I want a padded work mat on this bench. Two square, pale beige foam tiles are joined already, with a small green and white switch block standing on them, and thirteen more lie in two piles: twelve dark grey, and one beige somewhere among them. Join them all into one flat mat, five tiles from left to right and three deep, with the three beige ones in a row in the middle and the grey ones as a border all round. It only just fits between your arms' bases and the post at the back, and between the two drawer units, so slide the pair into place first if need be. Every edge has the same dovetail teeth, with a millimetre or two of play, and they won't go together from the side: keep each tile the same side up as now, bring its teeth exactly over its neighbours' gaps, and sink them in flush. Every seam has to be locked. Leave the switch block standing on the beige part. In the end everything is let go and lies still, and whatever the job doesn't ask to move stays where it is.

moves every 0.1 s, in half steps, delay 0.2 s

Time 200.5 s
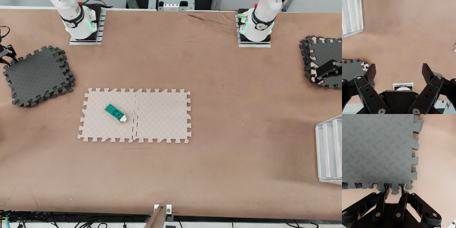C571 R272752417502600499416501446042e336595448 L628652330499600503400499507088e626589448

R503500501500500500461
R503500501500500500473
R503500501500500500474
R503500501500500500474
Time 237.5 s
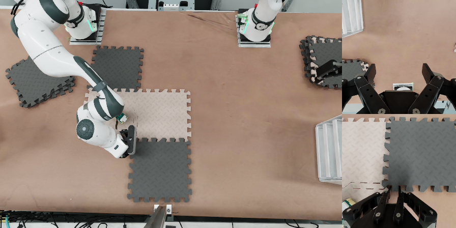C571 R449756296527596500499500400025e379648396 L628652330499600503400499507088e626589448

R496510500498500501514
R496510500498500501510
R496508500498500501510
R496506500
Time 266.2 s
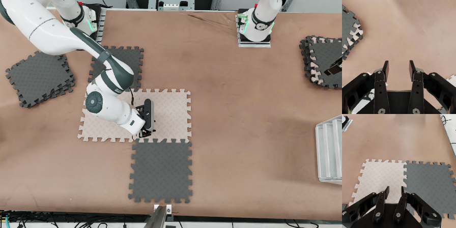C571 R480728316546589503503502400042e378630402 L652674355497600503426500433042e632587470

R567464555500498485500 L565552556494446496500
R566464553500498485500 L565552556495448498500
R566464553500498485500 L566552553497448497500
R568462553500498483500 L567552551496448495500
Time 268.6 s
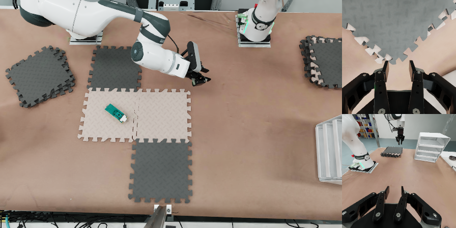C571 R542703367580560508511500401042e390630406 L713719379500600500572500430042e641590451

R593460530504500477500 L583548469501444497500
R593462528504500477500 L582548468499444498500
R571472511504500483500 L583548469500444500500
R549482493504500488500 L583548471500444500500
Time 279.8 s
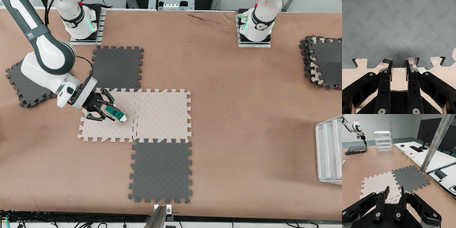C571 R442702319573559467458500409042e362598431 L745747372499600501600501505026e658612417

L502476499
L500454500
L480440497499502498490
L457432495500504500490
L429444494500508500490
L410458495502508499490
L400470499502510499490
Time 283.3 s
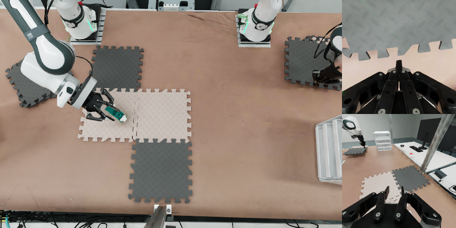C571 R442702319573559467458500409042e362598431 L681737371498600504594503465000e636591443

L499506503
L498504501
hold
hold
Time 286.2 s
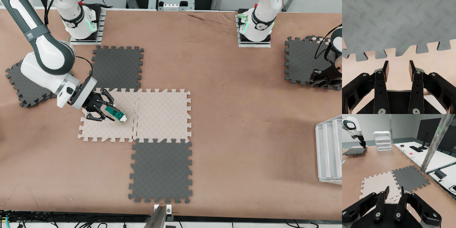C571 R442702319573559467458500409042e362598431 L683737371498600504594503467042e636591442

L568526499496484495500
L564528494498486494500
L562528493498488494500
L552536495498492494500
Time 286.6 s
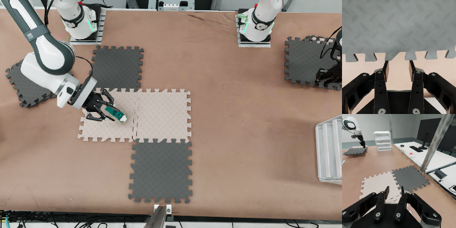C571 R442702319573559467458500409042e362598431 L690737373498600502597503476042e637592440

L538540493498496494500
L528540493
L521538494
L519534493
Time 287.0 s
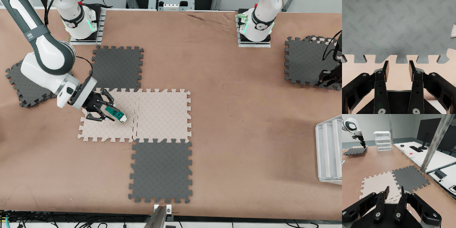C571 R442702319573559467458500409042e362598431 L695740373498600501598502480042e638593437

L519532493
L519530493
L519528493
L517528493
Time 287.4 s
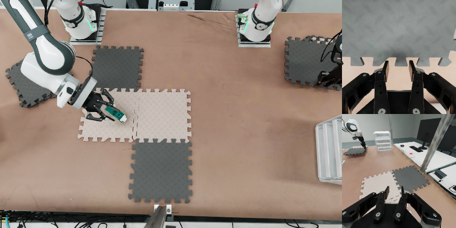C571 R442702319573559467458500409042e362598431 L695742373499600502598502480042e638595434

L517526493
L517526495
L517526495
L519524495
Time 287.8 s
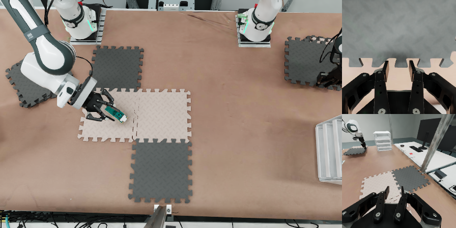C571 R442702319573559467458500409042e362598431 L695744372499600502598502480042e638595433

L519522495
L519520495
L517520493
L517520493
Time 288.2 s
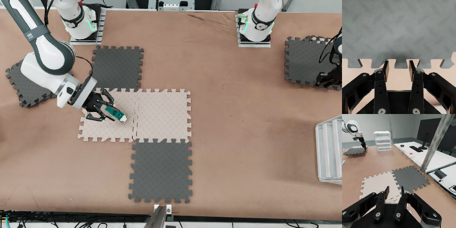C571 R442702319573559467458500409042e362598431 L695744373499600502598502480042e638596432

L516518496
L510514498
L506508498
hold
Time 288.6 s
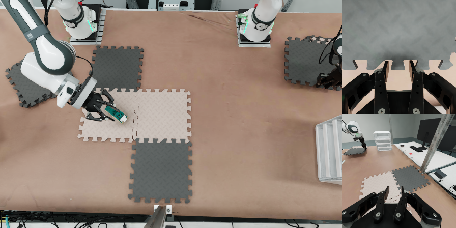C571 R442702319573559467458500409042e362598431 L697746372500600501598500480042e639596431

hold
L499498503500500500460
L499498503500500500460
L499498503500500500460
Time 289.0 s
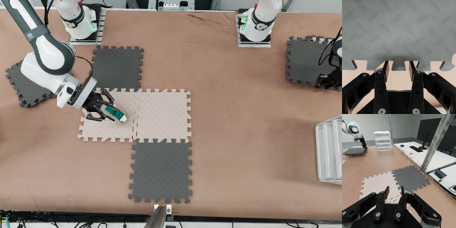C571 R442702319573559467458500409042e362598431 L697747371500600501598500480042e639597429

L499498503500500500473
L499498503500500500474
L499498503500500500474
hold
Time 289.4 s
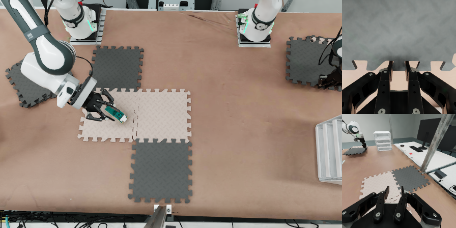C571 R442702319573559467458500409042e362598431 L698747372500600501598500480026e639597429

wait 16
L498476501
L498452501
L477440501500510500490
L451432500499520503490
L421446501500530504490
L402460502500538504490
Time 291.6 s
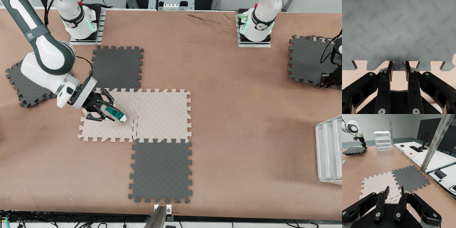C571 R442702319573559467458500409042e362598431 L698743372502600501597498476026e638595433

L395474505501542504490
L395480505501546504490
L397482502501548502490
L403482500500548500490
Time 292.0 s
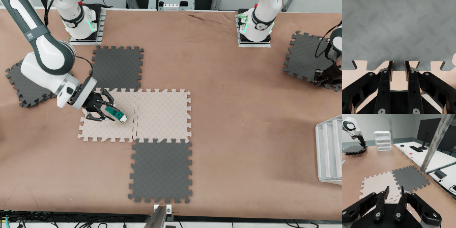C571 R442702319573559467458500409042e362598431 L684738371501600501591499458026e636591442

L404482497498548501490
L406482496498546501490
L408482496498546501490
L409482493497544499490
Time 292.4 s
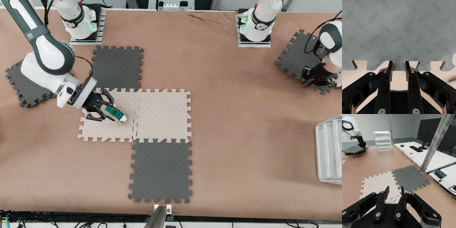C571 R442702319573559467458500409042e362598431 L669737372500600502578501438026e634589448

L409482493497544499490
L409482493497544499490
L411482492497544499490
L411484492497542499490
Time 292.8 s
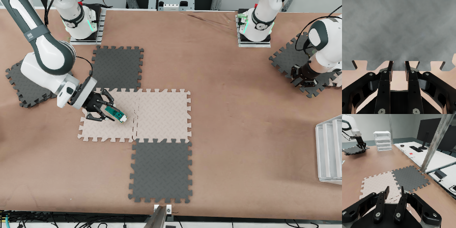C571 R442702319573559467458500409042e362598431 L654737372500600502562501421026e632588452

L410484490497542499490
L410484490497540499490
L410486490497540499490
L412486490497540499490
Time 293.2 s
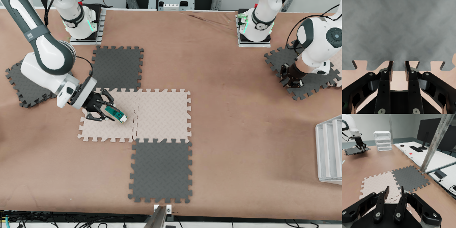C571 R442702319573559467458500409042e362598431 L639736372500600502543501410026e631588455

L412486490497538499490
L409486489497536499490
L409488487497536499490
L406488486498536501490
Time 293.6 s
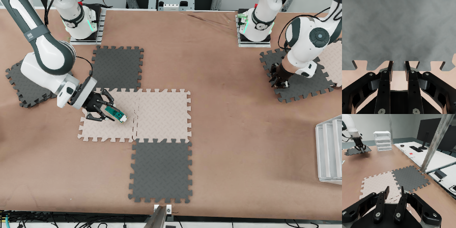C571 R442702319573559467458500409042e362598431 L625735372501600501524501403026e629587456

L406488481498536501490
L406490475498536501490
L405490467498536501490
L403492461499538503490
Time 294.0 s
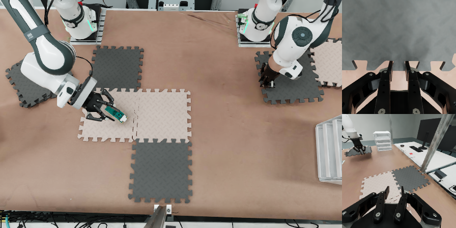C571 R442702319573559467458500409042e362598431 L612735372501600500504500400026e626587456

L402498453501542502490
L403504446503544501490
L407510438504546499490
L408512431506548498490
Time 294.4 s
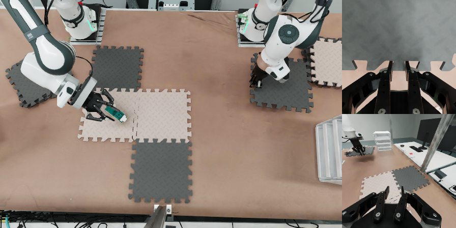C571 R442702319573559467458500409042e362598431 L598732370500600498483498402026e624588455

L412514425506548498490
L416514424507550497490
L423516419507550497490
L426516417508550499490
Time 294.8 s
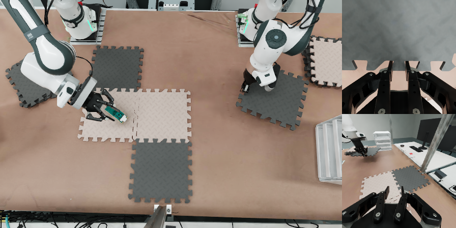C571 R442702319573559467458500409042e362598431 L586732362500600496458497409026e619589448

L433516412508550499490
L436516409506550500490
L444516406506550500490
L447516403506550500490
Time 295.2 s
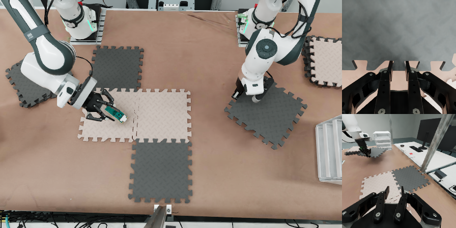C571 R442702319573559467458500409042e362598431 L578732352501600496435497424026e613592441

L452516401508550499490
L454516400509550501490
L455518397509550501490
L455520397509550501490
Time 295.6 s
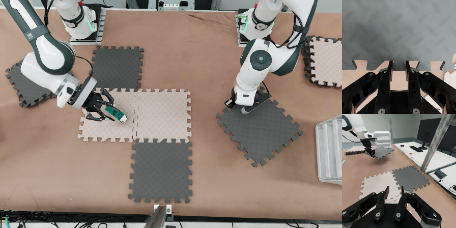C571 R442702319573559467458500409042e362598431 L572731341501600495416498445026e609596433

L453522398507550502490
L451524397507550502490
L447530398507550502490
L445534399509548501490
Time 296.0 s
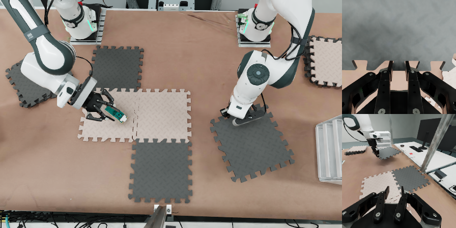C571 R442702319573559467458500409042e362598431 L568731328501600495405500470026e606602424

L441548405509540501490
L436560409509534501490
L436574424507522502490
L440580440506512500490
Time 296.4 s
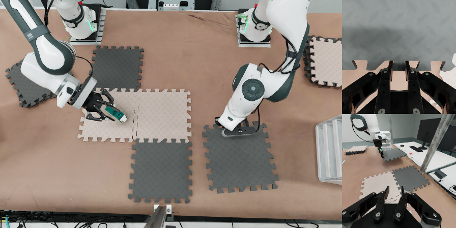C571 R442702319573559467458500409042e362598431 L562733316500600496400500494026e603610415

L450572455506506500490
L461566466506502500490
L469556471506500498490
L476548477
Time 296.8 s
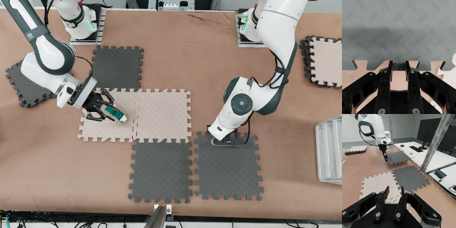C571 R442702319573559467458500409042e362598431 L554741309499600497400499502026e599619408

L477544481
L481540484
L486538486
L491538488
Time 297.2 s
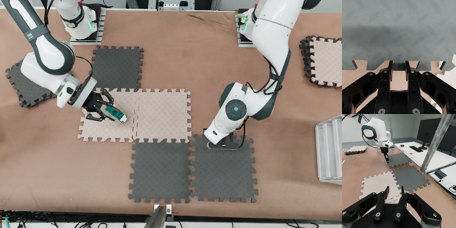C571 R442702319573559467458500409042e362598431 L551746307499600498400499503026e597624405

L494540490506498498490
L496540491
L496536491
L496530491
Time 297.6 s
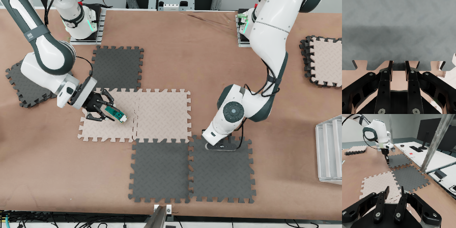C571 R442702319573559467458500409042e362598431 L550749307499600498400499503026e596626404

L496524489
L496522489
L496518489
L494512490
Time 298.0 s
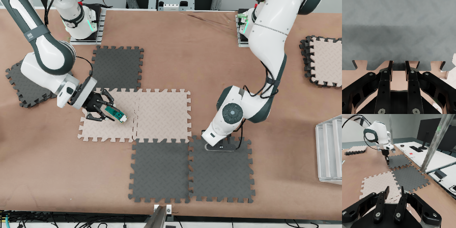C571 R442702319573559467458500409042e362598431 L550751307500600499400500503026e596628403

L494504491
L496498495
L500494500
L501492502
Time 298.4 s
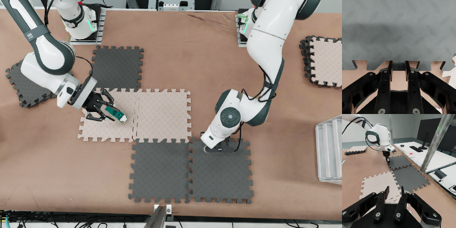C571 R442702319573559467458500409042e362598431 L549754305500600500400500503026e595631401

L502494506
L502496506
L502496506
L502496506
L502496506
L502496506
L502496506
L502496506498498501490
L500498506
L500500504
hold
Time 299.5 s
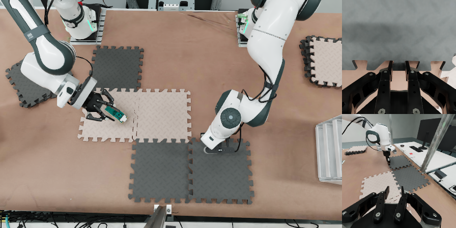C571 R442702319573559467458500409042e362598431 L549753305500600500400500502026e596631401

L497506499
L497508497
L496512495
L496514495
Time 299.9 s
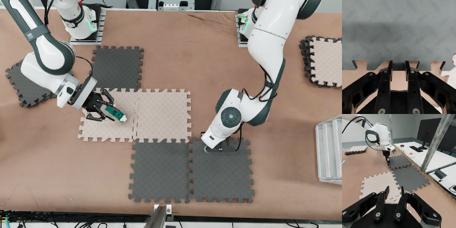C571 R442702319573559467458500409042e362598431 L549753306500600501400500501026e596631401

L495518493
L494522491
L494524491494500502490
L494526490494500502490
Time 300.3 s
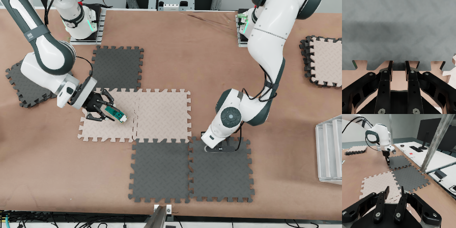C571 R442702319573559467458500409042e362598431 L550754307500600501400500501026e596631401

L493522488494500502490
L493520488
L492516486494500502514
L492516486494500502510
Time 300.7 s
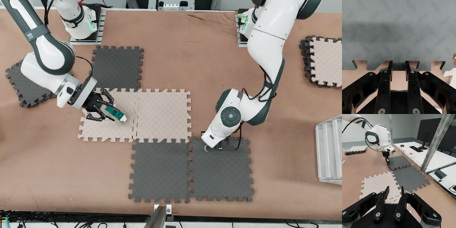C571 R442702319573559467458500409042e362598431 L550755307500600501400500501026e596631401

L492516486496500501510
L493516488
L494516490
L494514490
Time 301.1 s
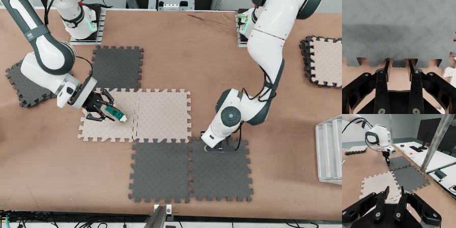C571 R442702319573559467458500409042e362598431 L550755307500600500400500501036e596631401

L500500500
L500500500
L500496500
L502496499
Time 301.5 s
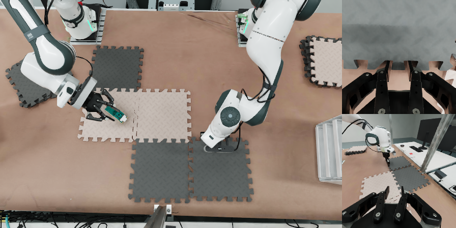C571 R442702319573559467458500409042e362598431 L549757306499600499400499501035e596632401

L503496501
L503496501500500500507
L503496501500500500507
L503496501500500500507
L503496501
L503496501
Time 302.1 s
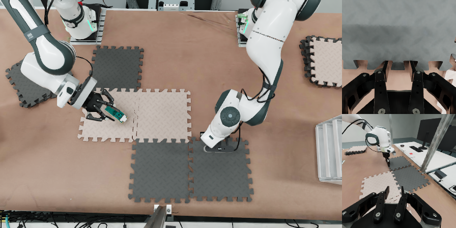C571 R442702319573559467458500409042e362598431 L549757306499600499400499501042e596632401

L503496501
L503496501
L503496501
L503496501
L501496502
L501490502
L501484502
L501470502
L500458504
L500444506
L503436512
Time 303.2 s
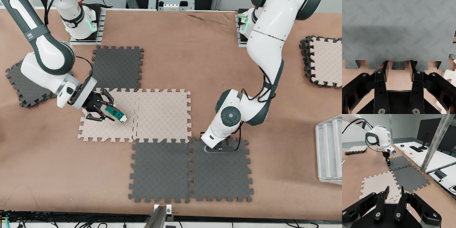C571 R442702319573559467458500409042e362598431 L549755305499600498400499501043e596631401

L504450516
L505468517506500498500
L505486519506500498500
L505498519506500498500
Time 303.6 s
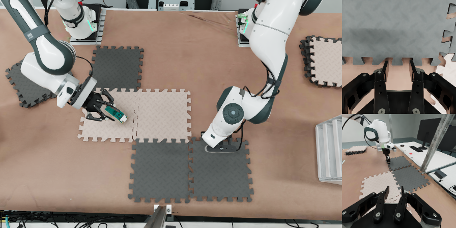C571 R442702319573559467458500409042e362598431 L549747304498600497400498501043e597628403

L505502517506500498500
L504500516
L503498512
L501496508
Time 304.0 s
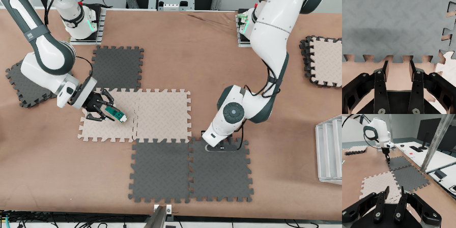C571 R442702319573559467458500409042e362598431 L549747305499600498400499501043e597627403

L500496504
L501496502
hold
hold
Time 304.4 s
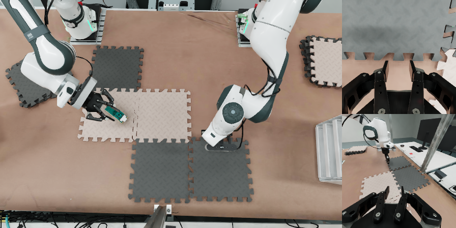C571 R442702319573559467458500409042e362598431 L549746306500600499400500501043e597626403

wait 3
L499512503
L499522503501500504500
L499536503502502506500
L498544501502502506500
L498540494500504506500
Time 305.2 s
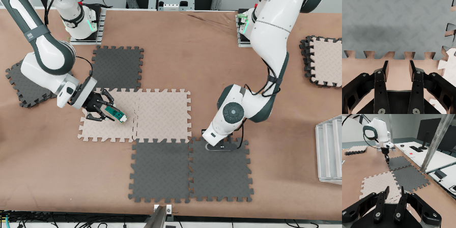C571 R442702319573559467458500409042e362598431 L550747307500600500400500501043e597626403

L495542487498504505500
L493542483496504506500
L493536481496504506500
L491534482496504506500
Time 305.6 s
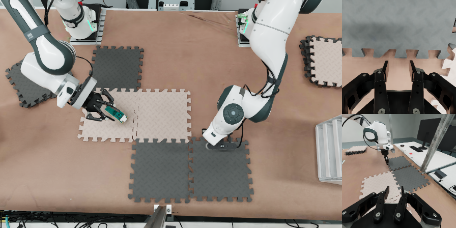C571 R442702319573559467458500409042e362598431 L551751309500600502400500501043e597627403

L491532482498504505500
L491530482498504505500
L490528480498504505500
L489528478496504506500
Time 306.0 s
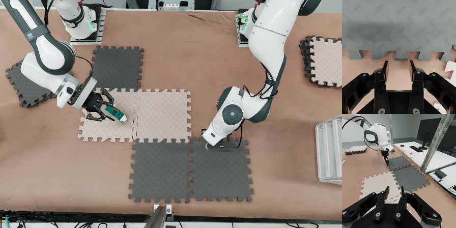C571 R442702319573559467458500409042e362598431 L551754310500600502400500501043e596628402

L489526477496504506500
L489526477496504506500
L489526478496504506500
L489524477496504506500
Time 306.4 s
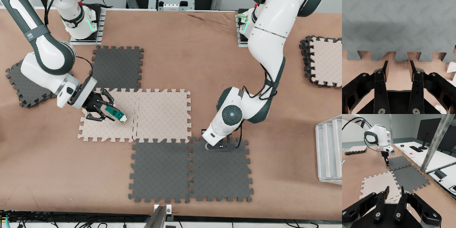C571 R442702319573559467458500409042e362598431 L551755310500600502400500501043e596629402

L491524478496504506500
L491520478496504506500
L491520478496504506500
L489518478496504506500
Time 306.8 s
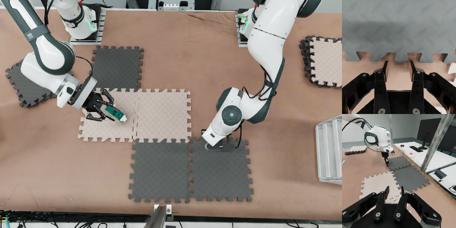C571 R442702319573559467458500409042e362598431 L551756310500600502400500501043e596629402

L489518478498504505500
L489518478498504505500
L489518478498504505500
L489516478498502505500
L491512482
L491506488
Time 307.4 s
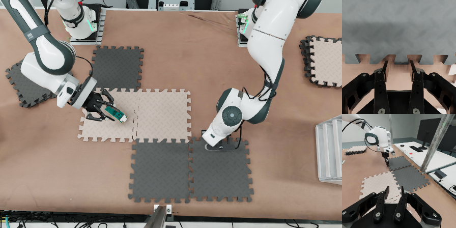C571 R442702319573559467458500409042e362598431 L551757309499600501400499502043e596630401

L493500494499500503460
L496496500500500500460
L499496503500500500460
L501496504500500500473
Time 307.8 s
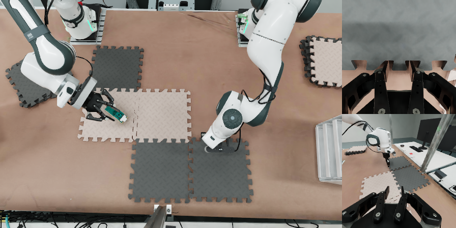C571 R442702319573559467458500409042e362598431 L550759307497600501400497502035e596633400

L502498506499500498474
L504498505499500498474
L504498505
L504498505
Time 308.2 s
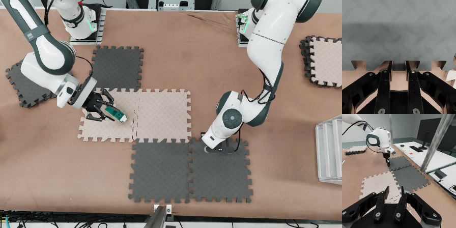C571 R442702319573559467458500409042e362598431 L549759307497600501400497502026e596633400

L504498505
L504498505
L504498505
L504498505
L504498505
L504498505
L504496505
L503496503
L503496501
L504496499
L503498497
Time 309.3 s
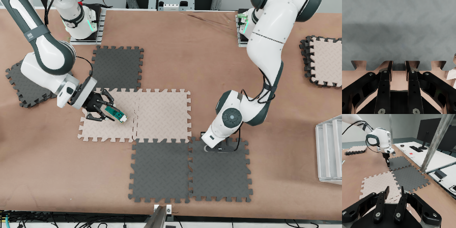C571 R442702319573559467458500409042e362598431 L549759307497600501400497503026e596632400

L501498497
hold
hold
hold
